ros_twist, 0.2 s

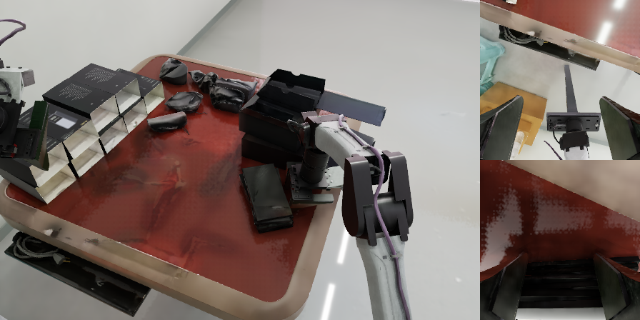R 470 -155 14, 4 4 -100, -100 -9 -4, 75. L 274 356 311, 47 0 -88, -1 -100 0, 87. Camera -153 -63 772, 70 5 -71, 7 -100 0

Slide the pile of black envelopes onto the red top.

right_twist: {linear: {x: -0.008, y: -0.001, z: -0.001}, angular: {x: -0.01, y: 0.02, z: 0.01}}
right_gripper: {position: 0.075}
left_twist: {linear: {x: 0.000, y: 0.000, z: 0.000}, angular: {x: 0.00, y: 0.00, z: 0.00}}
left_gripper: {position: 0.087}
